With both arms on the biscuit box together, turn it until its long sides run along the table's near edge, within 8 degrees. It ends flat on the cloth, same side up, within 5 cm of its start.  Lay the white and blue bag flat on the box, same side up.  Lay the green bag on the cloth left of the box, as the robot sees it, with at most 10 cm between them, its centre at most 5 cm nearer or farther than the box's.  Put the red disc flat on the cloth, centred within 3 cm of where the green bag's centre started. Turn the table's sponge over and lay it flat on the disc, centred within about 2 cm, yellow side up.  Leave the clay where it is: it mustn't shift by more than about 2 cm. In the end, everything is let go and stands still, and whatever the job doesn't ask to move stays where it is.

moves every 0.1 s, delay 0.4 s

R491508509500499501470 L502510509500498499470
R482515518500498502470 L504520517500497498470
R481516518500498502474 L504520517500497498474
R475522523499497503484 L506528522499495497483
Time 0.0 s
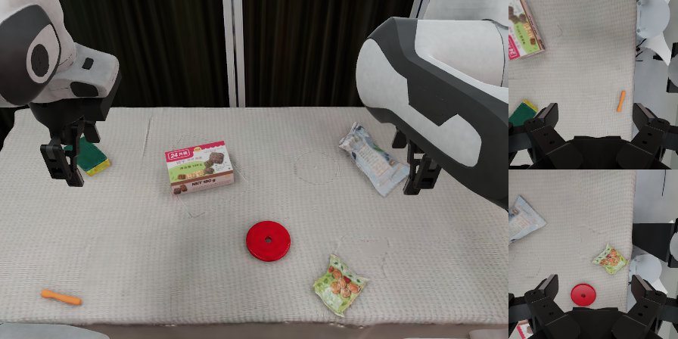C550 R559635357500600501498501400085e557552238 L434636362499600499495499400085e431551245

R472525528498498503494 L508534526499494495492
R470525530498498503500 L509535528500494495500
R468527533498498503500 L509538530500493495500
R466528535498498504500 L509540531499493495500
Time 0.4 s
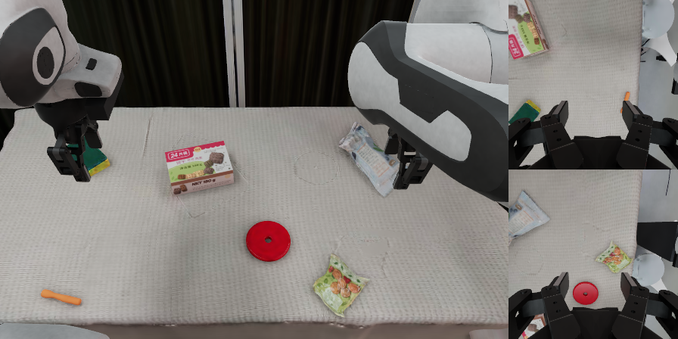C550 R556637360500600502501502400058e557551241 L434639365499600500496500400059e431550248

R467527534498498504500 L508538530499493495500
R467528534498498504500 L509538532499493495500
R466528535498498504500 L509538535499493495500
R467527533498499504500 L509536534499493495500
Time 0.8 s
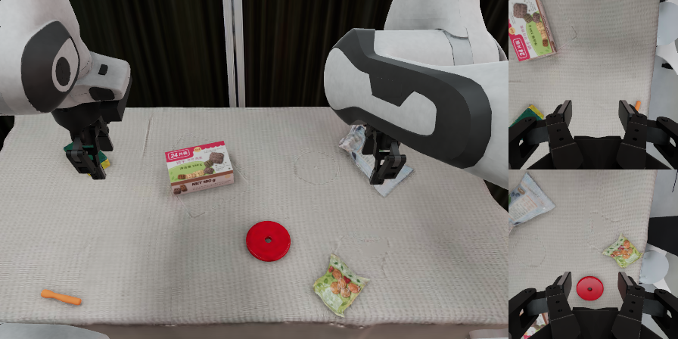C550 R549643367498600502505502400055e557547251 L436647372503600501501501400055e432546258

R466528534498499504500 L510537535499493495500
R466529535498498504500 L510538536500493495500
R467528534498498504500 L510537534500493495500
R466529534498498504500 L510538535500493495500
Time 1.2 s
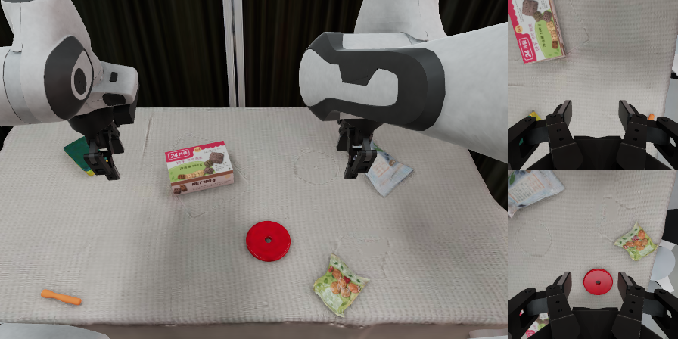C550 R540650375495600501508501400055e557544264 L437657380507600501507501400055e432544271

R465530535498498504500 L510539535499493495500
R467529534499498504500 L509538534500494496500
R466529535499498504500 L508539536500495496500
R466530535499498504500 L508540536500495496500
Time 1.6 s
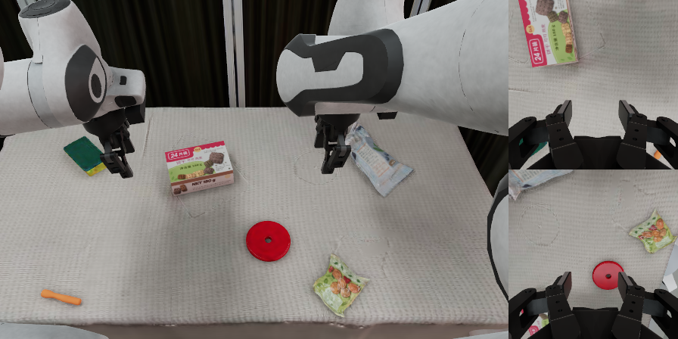C550 R532657383493600500511501401055e555543277 L440666389511599503513501401055e432543285

R467529534498498504500 L508539535500495496500
R466530535498497504500 L507538534500496496500
R465531536499497504500 L507536532500496496500
R466530535499497505500 L507533530501497496500
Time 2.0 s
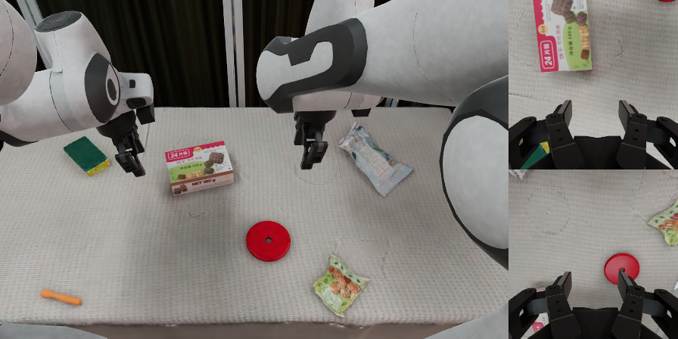C550 R524664391490600499514500401055e553545290 L442676397515599504520501402055e433546299

R466531535499497505500 L506524522501498497500
R466531535499496505500 L505517515
R467530534499496505500 L504510509
R466531535499496505500 L503506507
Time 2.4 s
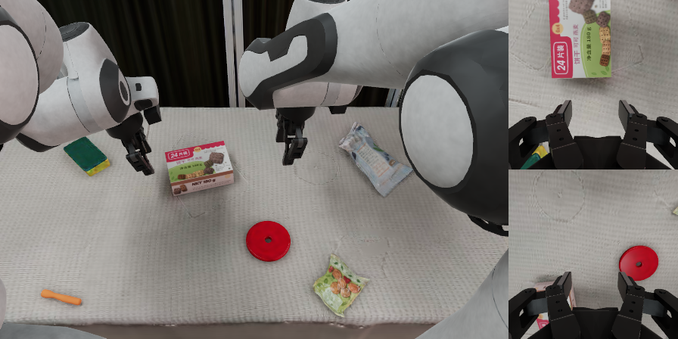C550 R515671400488599498517500401055e550548302 L443685405518598504525499403055e434549311

R467530534499496504500 L503504505
R469528532500496504500 L503504504
R474524527500497504500 L502505503
R478521523500497504500 L501505502
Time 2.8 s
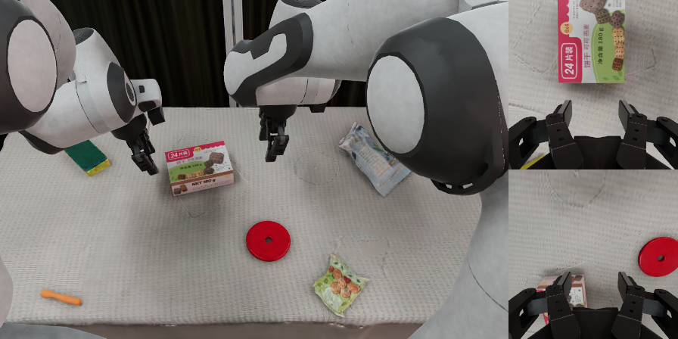C550 R507677408486599496520499402055e548554314 L444689408520598504526499404055e435552317

R481517520500497503500 L500503502
R483515518500497503500
R485513515500498503500
R486512512500498502500
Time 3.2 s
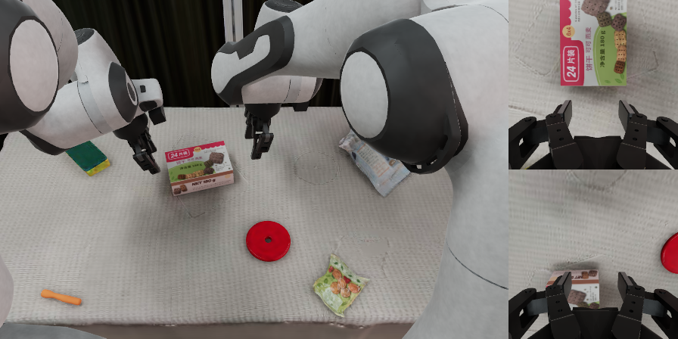C550 R500684415483598495522499403055e545560323 L444689409520598505526500403055e435552318

R488512511500498502500
R488512510499498502500
R488512510499498502500
R490511509499498502500
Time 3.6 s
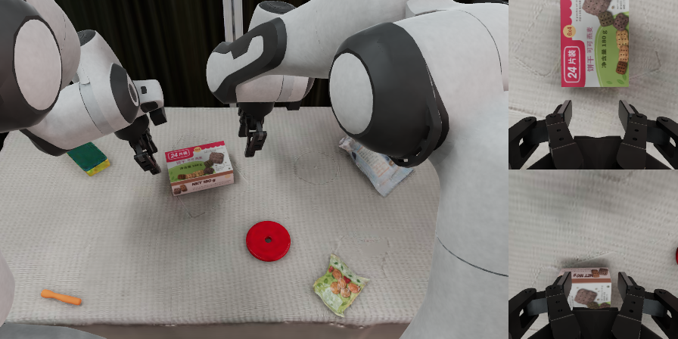C550 R496687419482598495524500403055e544563327 L445690410520598505526500403055e435553319

R491509506
R493507504
R494506502
R495505501
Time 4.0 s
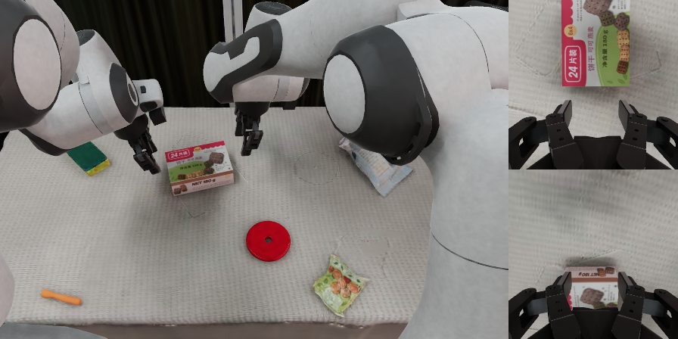C550 R494688421481598495524500403055e543566329 L444690410520598505526500403055e435553319

R495505501
R496505500
R497504500
R498502500
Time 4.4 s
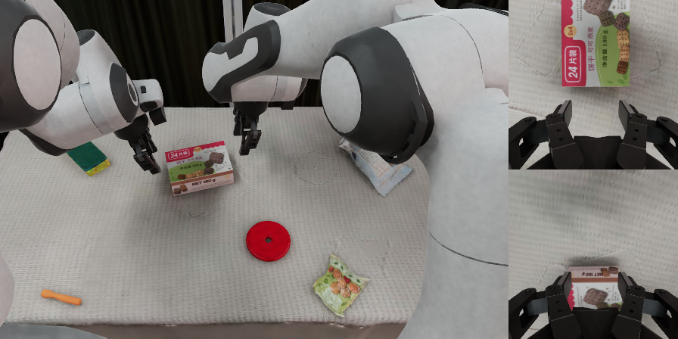C550 R493689422481598495524500403055e543567330 L444690410520598505526500403055e435553319

hold
hold
R500498499
R501499499
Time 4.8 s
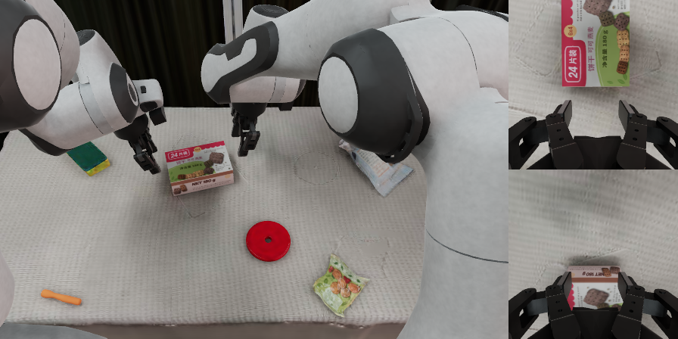C550 R492690422480598495526500403055e542568331 L444690410520598505526500403055e435553319

R501499498
hold
hold
hold
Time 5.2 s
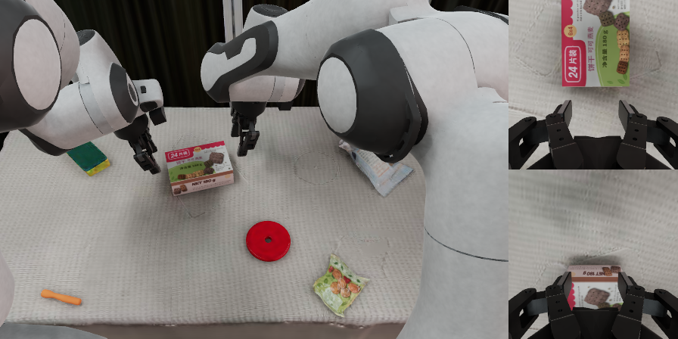C550 R492690422480598494526499403055e542568332 L444690410520598505526500403055e435553318

hold
hold
L500500498
L500500498
L500500498
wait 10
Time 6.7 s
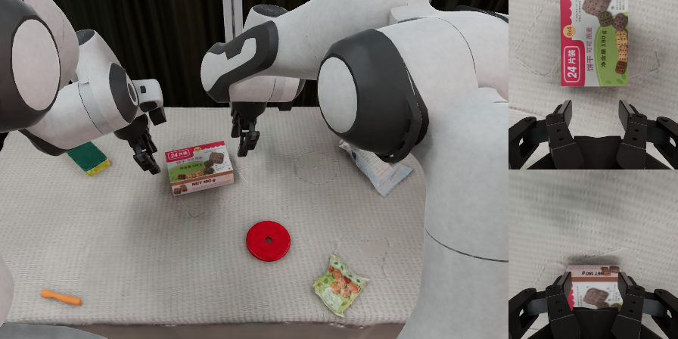C550 R492690422480598494526499403055e542568331 L444690409520598505526500403055e435553318

hold
R499512501 L500512500
R499524501 L501524500
R498533501 L501533501
R496537504 L502537504
R495536507 L502537507
R495527508 L501528508
R491519508503499501500 L505521511
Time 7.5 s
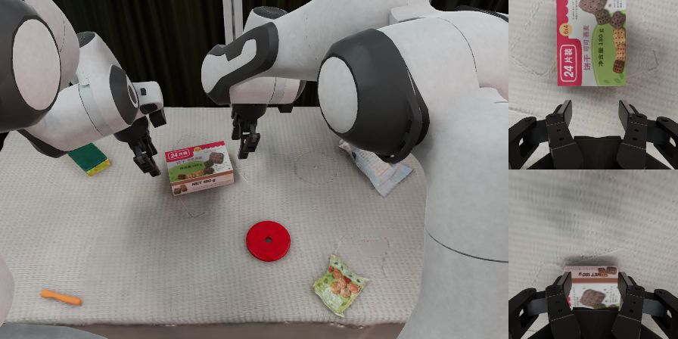C550 R492692420480598493526498403055e542568332 L445692408521598504526499403055e435553319

R487513508503499501500 L507515513
R485510508503499501500 L509512515
R487509509503500501500 L508511514
R487508509 L508510514
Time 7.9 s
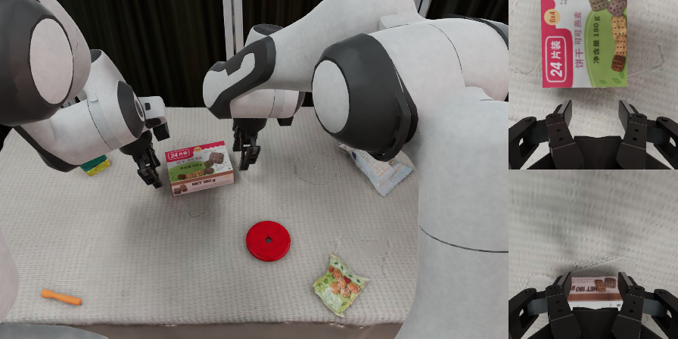C550 R493700419481598492525497403055e541571334 L445700407520598503525498403055e435556324

R487507509 L509510514
R485507508 L510509514
R484507508 L512509515
R486507509 L510509514502498501500
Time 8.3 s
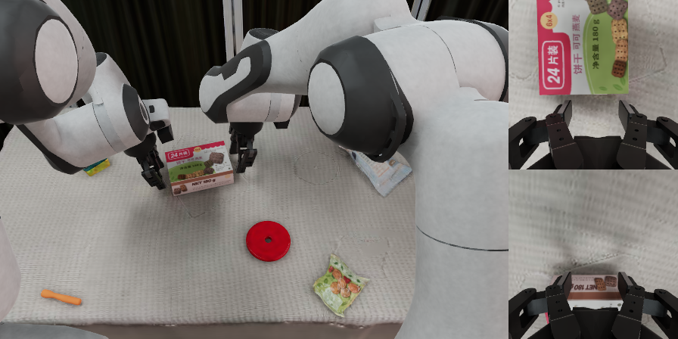C550 R491701418481598492527497404055e541572335 L447701407521598503525498403055e436557325

R488507509 L508508513502498501500
R489507510 L507508513502498501500
R489507510 L507508513502498501500
R489507510 L507508513502498501500
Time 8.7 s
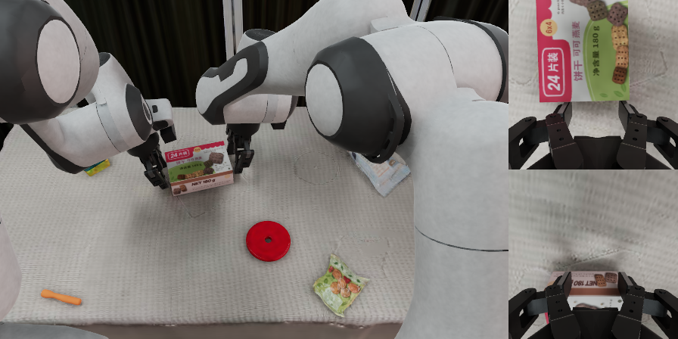C550 R489701418481598492527498404055e540572335 L448701408521598503524498403055e436557326

R489507510 L507508513502498501500
R489506508 L507508511
R490505506 L507506509
R491504504 L507505506
R491504502 L507504504
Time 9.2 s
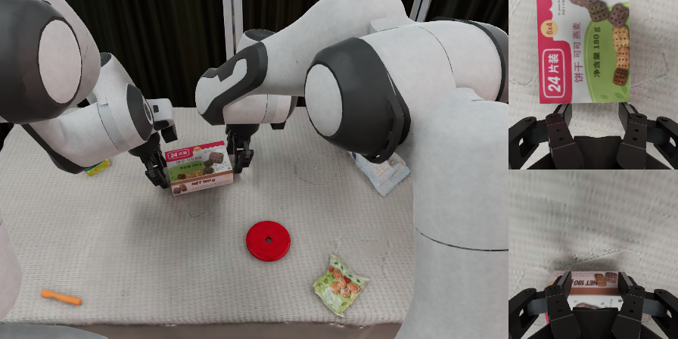C550 R489702419480598493527498404055e540572335 L449702408521598504525499403055e436558326

R491504502 L507503504
R491503501 L507503503
R491503501 L507503503
R495503494501506500500 L510502503500505500500
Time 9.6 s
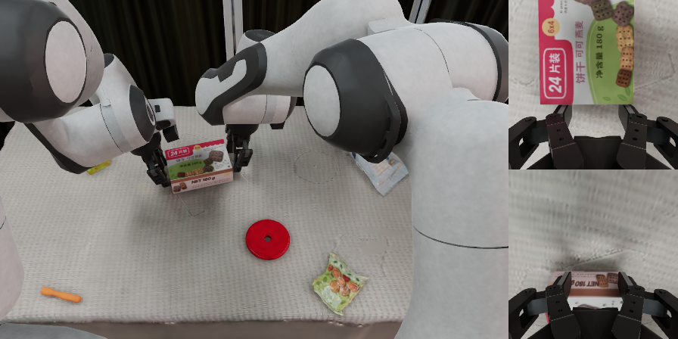C550 R488702420480598494526499403055e540573336 L449703410520598505526500403055e436559327

R498503489501511500500 L512502504500510500500
R501502484500513500500 L513502503500514500500
R500500482500511500500 L513501502500513500500
R500498479499510500500 L515501500499513499500
R500497478499509500500 L516500497498513499500
R500496477499509500500 L516500496498513499500
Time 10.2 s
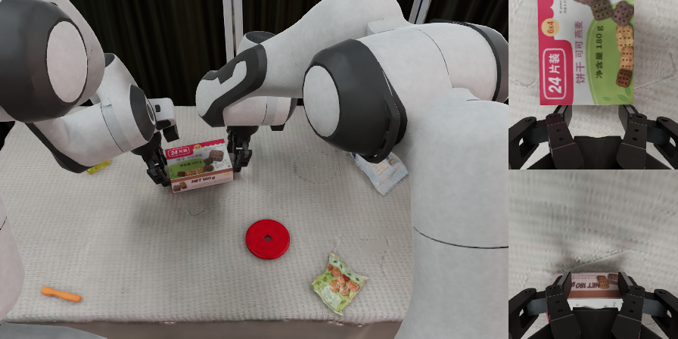C550 R489703420480598496521500402055e540573335 L449703411520598505523501403055e436559328

R500495477500509500500 L516500495497512499500
R500494478500509500500 L516499494497512499500
R500493478500508500500 L516499493497512499500
R499493480500507500500 L516499493497511498500
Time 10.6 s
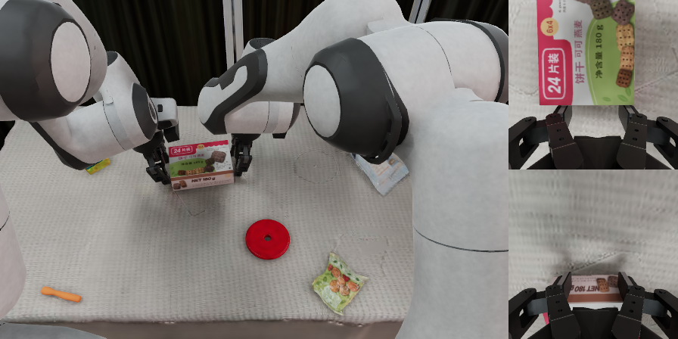C550 R490704418479598497511500401055e539572334 L449703413519598505515502401055e437560329

R498492484500505500500 L514499492497508498500
R497492487500503500500 L513499492497506498500
R496491490 L512499492497505498500
R495491491 L511499492497504499500
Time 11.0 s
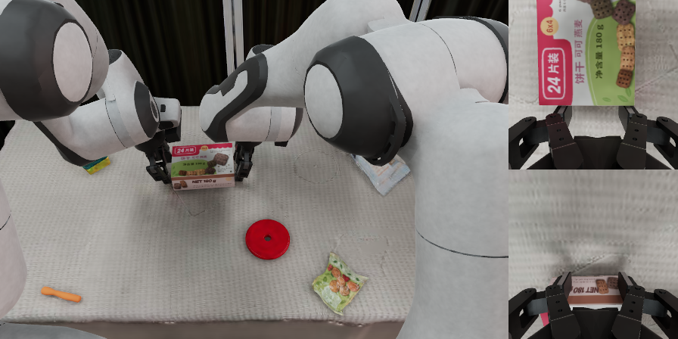C550 R491705415480598499504500400055e539570333 L450703413519598504507502400055e437560330

R495491491 L511499492497504499500
R495491491 L511499492497504499500
R495491491 L511499492497504499500
R495491492 L510499492497504498500
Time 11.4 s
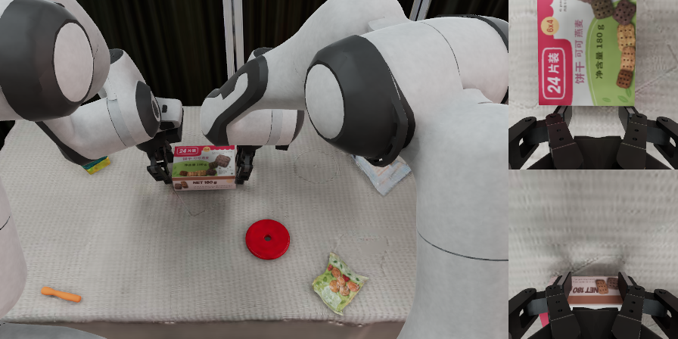C550 R492705414480598499501500400055e539569332 L451704413519598503504503400055e437560330

R502491492 L503498493497504498500
R509491492 L496498493497503498500
R516490492 L488497493497503498500
R523489492 L481497493497503499500
R528478492 L477485494497503499500
R531468492 L474474494498503499500
R533464492500496500530 L474463495498503498470
R534463491500492500530 L475455495498503497470
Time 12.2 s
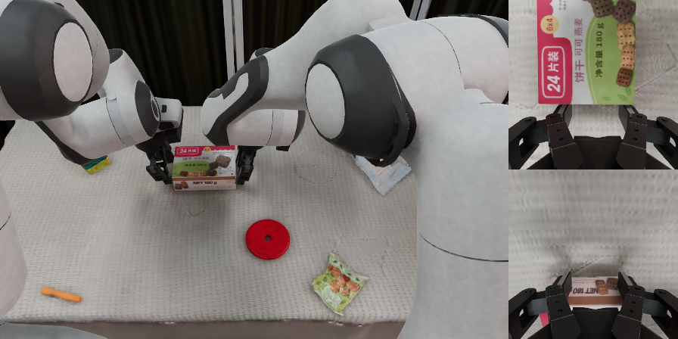C550 R493705413480598499500499400055e540569331 L451704413520598503503502400055e436560330

R537471490500484499526 L477456494498503489474
R538479491500478499517 L480460494498503482483
R540487492500473498507 L482465494499502476493
R541492493501471498500 L485468496499502473500
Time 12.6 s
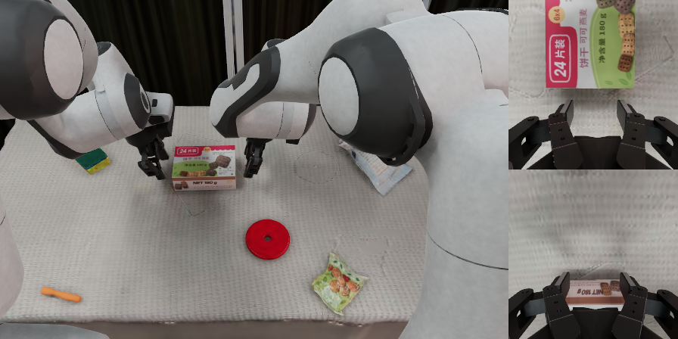C550 R498699415479598502499502400063e543565329 L447699414521598502503501400046e434559328

R542494495501470497500 L488469498500503472500
R542494496501469497500 L491468501500503471500
R541493497501469496500 L492468503501503471500
R540493499501468497500 L492470505501502471500
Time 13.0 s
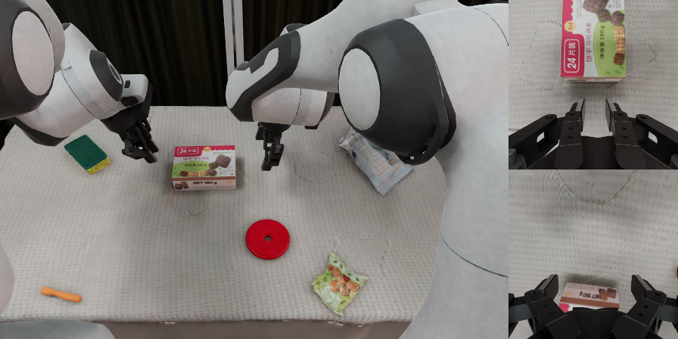C550 R507693417479598501517505402085e547562326 L442689415537593501503499400025e430556324

R540493500501468497500 L494479504501502479500
R540494501501468497500 L495488502501502487500
R541496501501469497500 L499493500501502492500
R541497502501469497500 L502494498502502495500
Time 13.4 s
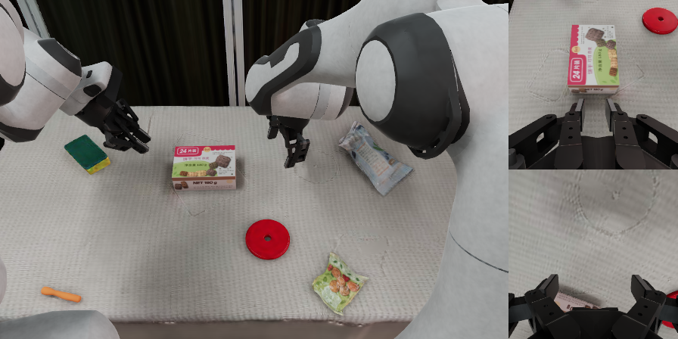C550 R517693418481598499543508410084e551562327 L440681415561579500502498400025e423557324

R540499502501469497500 L501493497502502496500
R540500503501468497500 L499493496502502496500
R540501503501468498500 L497494496501502497500
R540501503501468499500 L496495496
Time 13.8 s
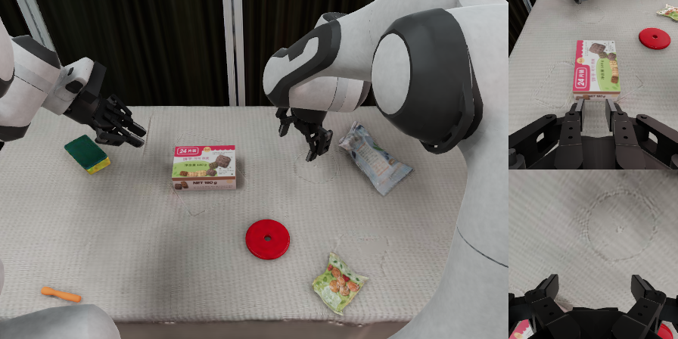C550 R526692421483599498567510426084e555562327 L438678417569572500502498400025e420558326

R540501503500469500500 L497497498
R540501503500469500500 L500498498
R540502503500469501500 L502499499
R540502503500468501500 L502499499
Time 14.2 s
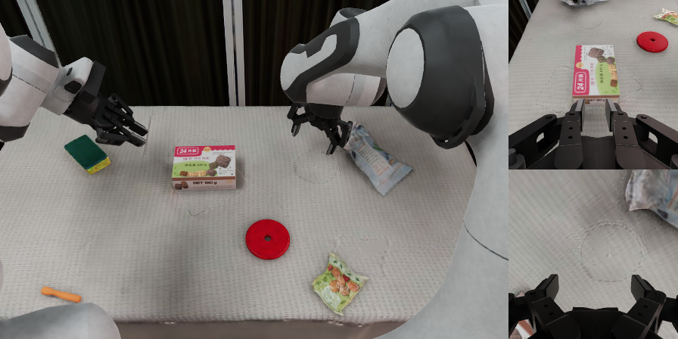C550 R536692424485599498585512448084e559563328 L439677416572570500501500400025e419559326

R540503503500468501500
R539503504500468501500
R539503504500469501500
R539503504500469501500
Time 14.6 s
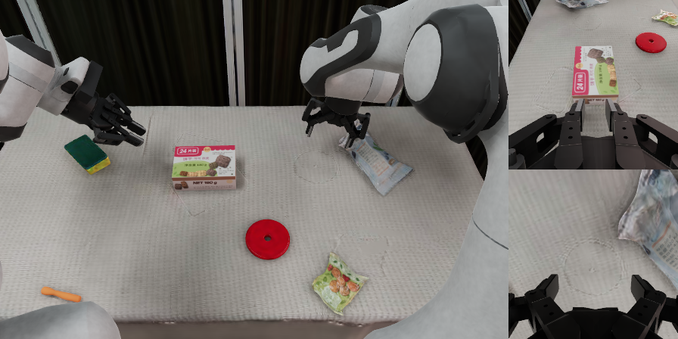C550 R546693426485599498596514474084e564565330 L438677416572569500500500400025e418559325

R537502503500470501500
R534502502500473500500
R530501501500476500500
R522500498499483500500 L499501498
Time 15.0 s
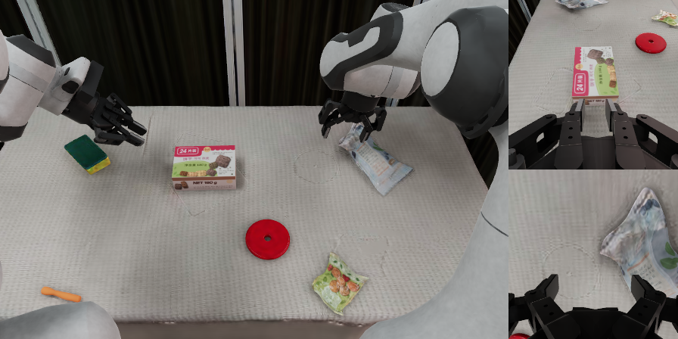C550 R555694429484599496599516503084e569567332 L438676416572569500500500400025e419559325

R519500497498485500500 L499501498
R518499496498486499500 L499501498
R519499496498487499500 L499501498
R519499496498487499500 L499501498
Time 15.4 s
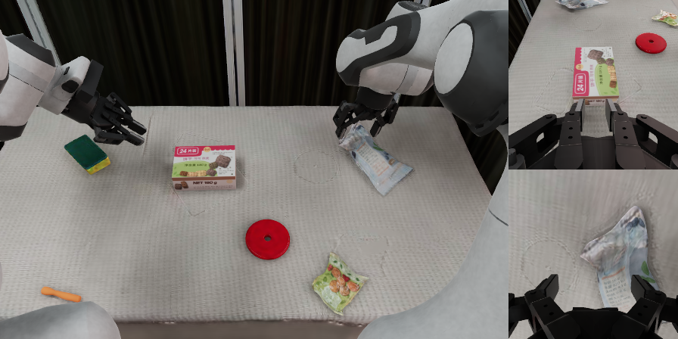C550 R563694432484599496595517525084e573570333 L438676416572569500500500400025e419558325

R520500495498487500500 L500501498
R520500495498487500500 L500501498
R518500495498489499500
R515499494497492499500
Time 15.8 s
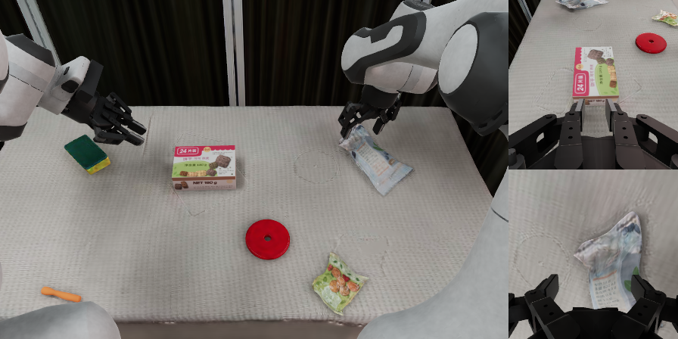C550 R565695433483599495592517535084e575571334 L438676416572569500500500400025e419558325

R512498493497494499500
R510498493497495499500
R511498492497495499500
R511498492497495499500
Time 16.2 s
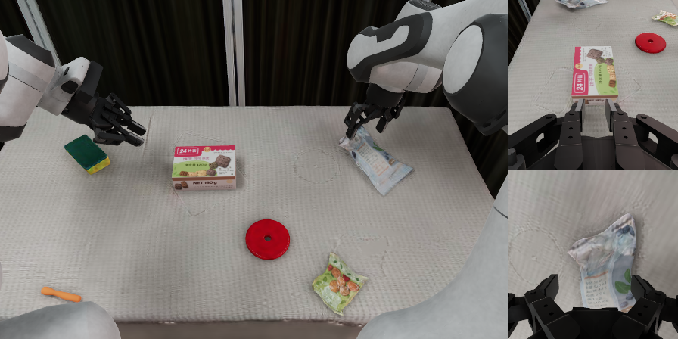C550 R568695434483598495589517542084e576572335 L438676416572569500500500400025e419558325

R510498494498497499500
R507499496
R503499498
hold
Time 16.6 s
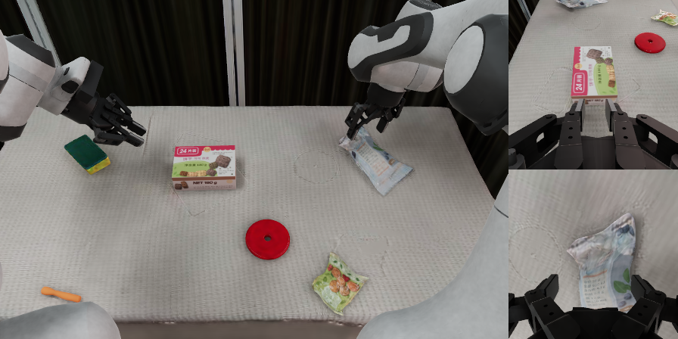C550 R569695433484598493588518544084e577573335 L438676416572569500500500400025e419558325

R498500500
hold
hold
hold
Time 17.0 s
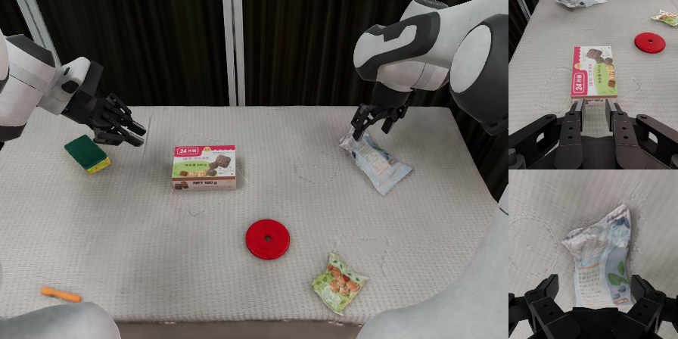C550 R571695432484598492587518546084e578573334 L438676416572569500500500400025e419558325

hold
R501511503
R502521505
R502527506
R502529507
R502528508
R502525509
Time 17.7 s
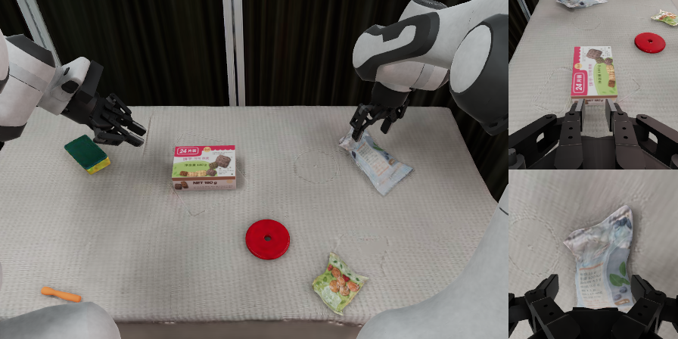C550 R571695432484598491587518546084e578573335 L438676416572569500500500400025e419558325

R502518509503501499500
R501515508503501498500
R501513508503501498500
R501510507503501498500
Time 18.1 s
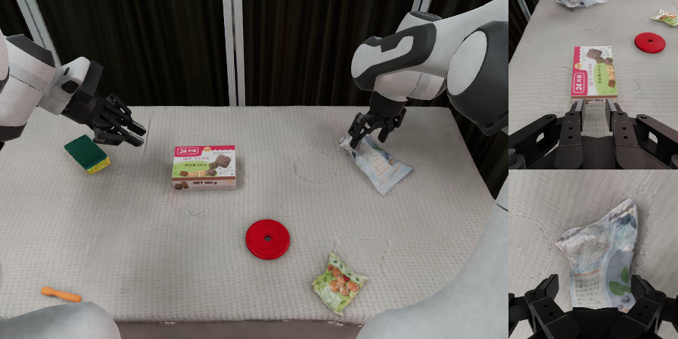C550 R571703432483598489587520546084e580577337 L438676416572569500500500400025e419558325

R498508506503501498500
R497507504503501497500
R498507504505501493500
R499508504507501489500
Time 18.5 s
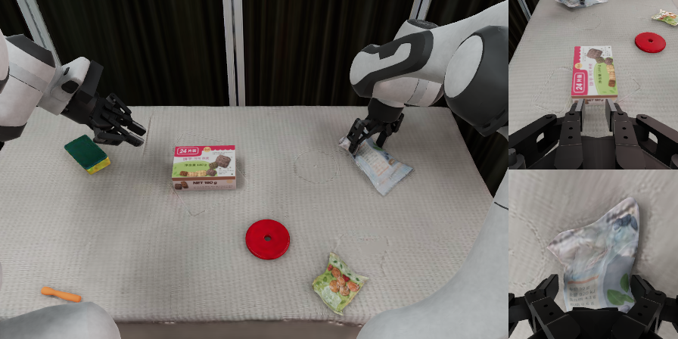C550 R571707432483598489586520546084e580580339 L438676416572570500500500400025e419558325

R499509502509502486500
R499509499509503484500
R500505497507503488500
R500502496506503493500
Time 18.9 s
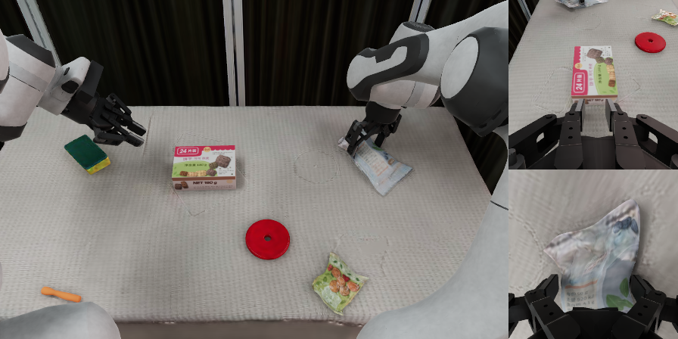C550 R570708433485598490586517548084e579580340 L438676416572570500500500400025e419558325

R501500496504503496500
R502500495503503498500
R502499495503503498500
R502499495503503498500
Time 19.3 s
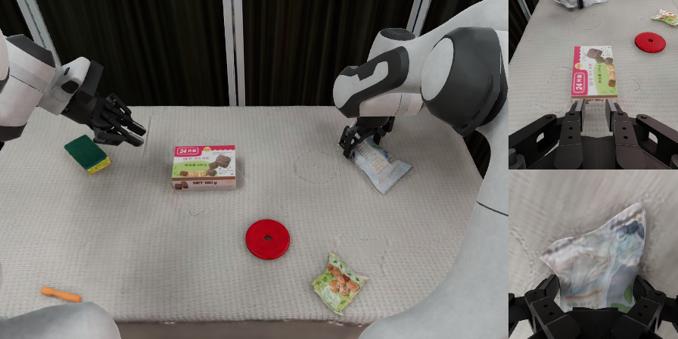C550 R569711434497600496587504549084e574579341 L438676416572570500500500400025e419558325

R502499495502503498500
R502499496
R501498497
R501498499
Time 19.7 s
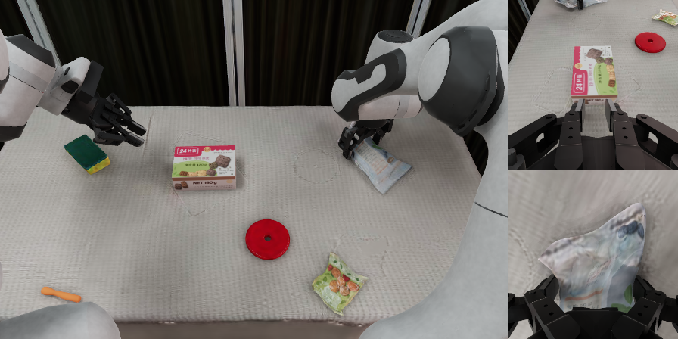C550 R569711434499600498588502548084e573579340 L438676416572570500500500400025e419558325

R500498501
R499498503
R499498503
R499498503
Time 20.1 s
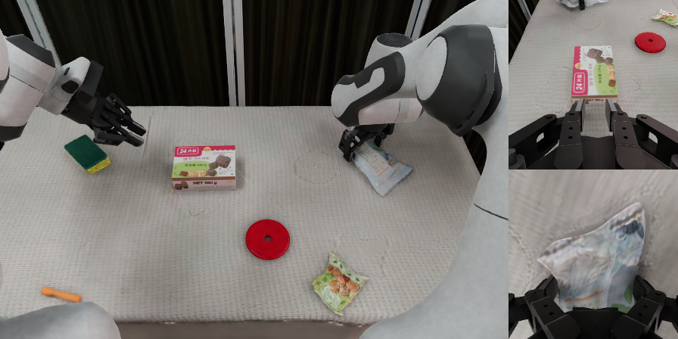C550 R570712432500600499589500546084e572577340 L438676416572570500500500400025e419558325

R499499503
R499500502
R500500502
R500500502
R500500502
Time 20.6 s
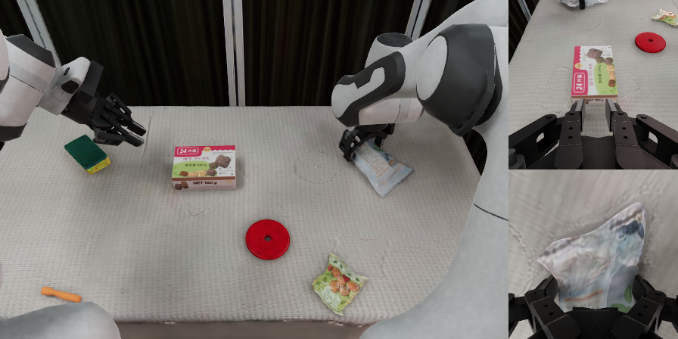C550 R570711432500600499589500546084e572577339 L438676416572570500500500400025e419558325

R500500502
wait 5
R499502500500499500460
R499503500500499500460
R499503500500500501460
R499503499500500501460
R499490499500500501460
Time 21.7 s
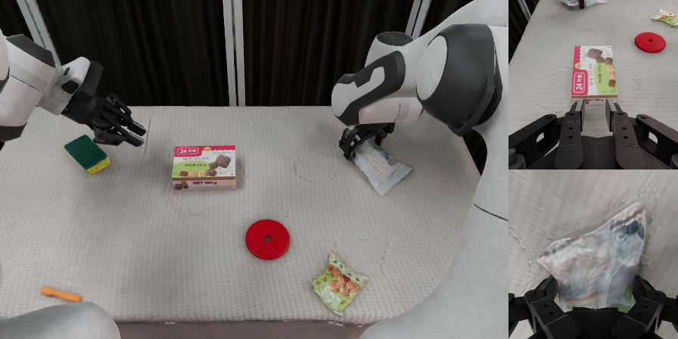C550 R570711433500600500589500546082e572577339 L438676416572570500500500400025e419558325

R498477499500500501460
R489470497500506501490
R480466494499513501490
R469470488498521501490
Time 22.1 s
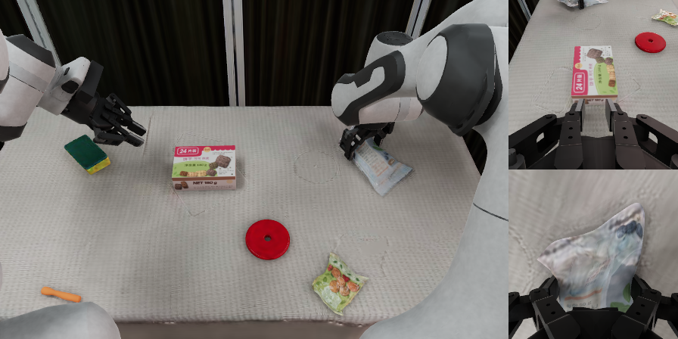C550 R570710433501600500589500546078e572577339 L438676416572570500500500400025e419558325

R459475483497525501490
R454479480497528501490
R454481479497529501490
R458481479497530501490
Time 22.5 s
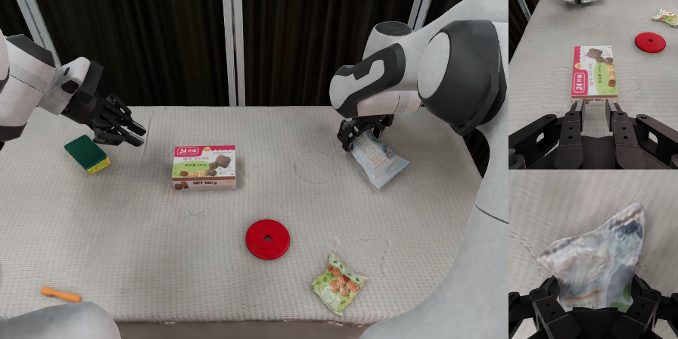C550 R567704435501600502591498541078e571574338 L438676416572570500500500400025e419558325

R461480480497530501490
R462480480497530501490
R462480480498530501490
R462480480498530501490
